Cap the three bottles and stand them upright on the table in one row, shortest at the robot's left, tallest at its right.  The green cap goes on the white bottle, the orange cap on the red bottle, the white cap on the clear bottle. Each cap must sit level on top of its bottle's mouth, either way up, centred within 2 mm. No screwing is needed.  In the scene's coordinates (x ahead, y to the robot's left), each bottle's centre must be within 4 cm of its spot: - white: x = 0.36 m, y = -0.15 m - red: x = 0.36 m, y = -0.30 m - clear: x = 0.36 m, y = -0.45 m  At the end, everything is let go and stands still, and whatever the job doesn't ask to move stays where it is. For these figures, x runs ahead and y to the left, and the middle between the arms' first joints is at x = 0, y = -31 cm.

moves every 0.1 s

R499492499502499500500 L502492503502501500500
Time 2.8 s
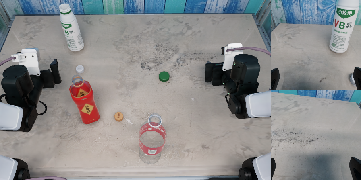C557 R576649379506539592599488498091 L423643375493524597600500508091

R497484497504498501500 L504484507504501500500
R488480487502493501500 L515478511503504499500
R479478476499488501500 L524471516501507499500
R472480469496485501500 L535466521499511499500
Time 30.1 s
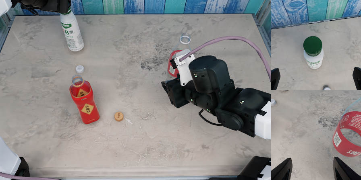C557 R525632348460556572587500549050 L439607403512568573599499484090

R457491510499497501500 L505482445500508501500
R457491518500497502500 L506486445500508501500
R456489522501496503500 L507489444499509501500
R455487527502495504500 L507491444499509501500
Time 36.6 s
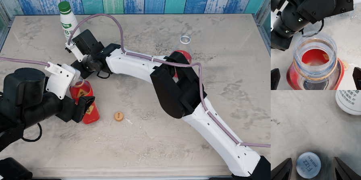C557 R449668391447571546565500576050 L462632339545555570584499446090

R496506497 L507500510506502497500
R496506497 L507500510505502497500
R497507497 L506499509505501498500
R498508496 L505498507504501498500
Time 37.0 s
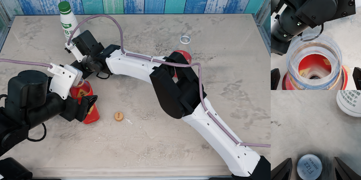C557 R448668391446570546565500576050 L464634341547552571584499446090

R499506497 L503497505503501499500
R500503498 L501497505
L501498504
R500498501 L501498503
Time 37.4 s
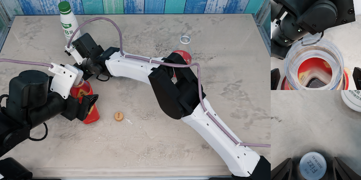C557 R448671390446571546565500576050 L464634342547551572584499446090

R500497501 L501499502
R500498500 L501499502
R500497501
R500498501
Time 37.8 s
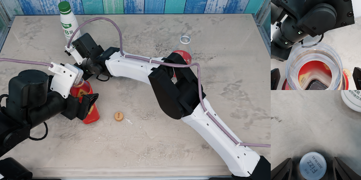C557 R448671390446571546565500576050 L464634342548550572584500445090

R500498501
R500497501
R500497501
R500498501
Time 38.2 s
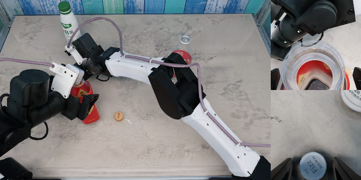C557 R448671390446571546565500576050 L464634342548551572583500445090

R500498501
R500498501
R500498501500500501467
R500498500500500500467
R500498501500500500483
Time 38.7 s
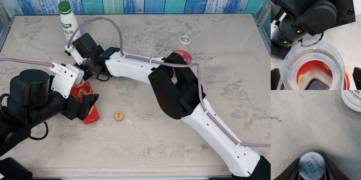C557 R448671390446571546564500576029 L464634342548551572583500445090

R500498501500500500489
R500498501500500500489
R500498501500500500489
R499489502501500502490
R497481504502500503490
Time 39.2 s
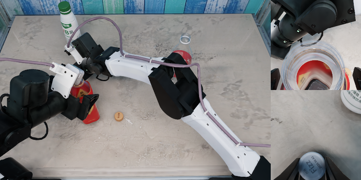C557 R447670390446570546564500576029 L464634342548551572583500445090

R495469505503500504490
R493455507505500506490
R494445507506500507490
R496439505506500507490
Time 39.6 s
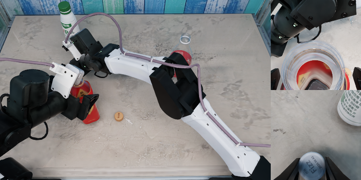C557 R446666391444568547564500576029 L464634342548551572583500445090

R499431503506500507490
R500419502507501508490
R499424502507501508490
R508435498505501506490
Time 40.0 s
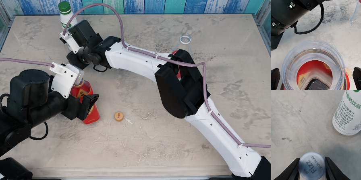C557 R446654391442565549564500576029 L464634342548551572583500445090

R518451493502502503490
R529458488499503501490
R535458487499504500490
R538455487500505501490
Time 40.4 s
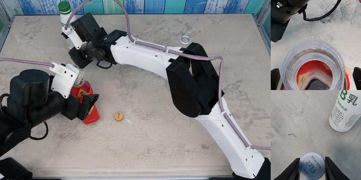C557 R451646387443566549564500577029 L464634342548551572583500445090

R542454488500507502490
R545456490500508502490
R546458492500509502490
R547462491500510501490
